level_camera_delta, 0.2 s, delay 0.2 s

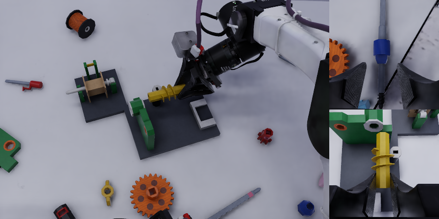R 65 620 380, -82 51 -25, -31 -3 95, 20. L 56 664 74, 70 55 45, 52 4 -86, 51. Camera 706, 5 88 47, 100 -5 0

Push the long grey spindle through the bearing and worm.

R502505488495500500480 L500500500500500500501
